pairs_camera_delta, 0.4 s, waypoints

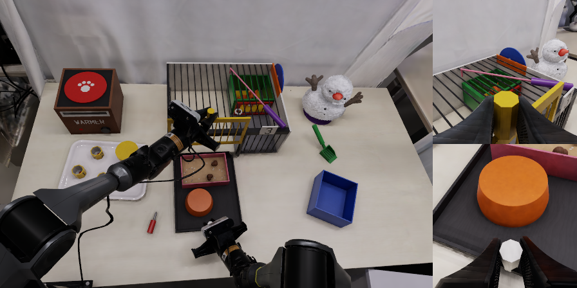R -19 241 821, -42 -30 86, 88 -36 31, 17. L -16 -80 743, 61 -55 57, 76 60 -24, 18. Camera 867, 10 -48 -87

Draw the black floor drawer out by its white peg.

R: position x=+0 y=+0 z=+0 grip=-14 | L: position x=-4 y=+25 z=+45 rotation rx=-0.7 ry=-0.6 rz=+0.2 grip=-13
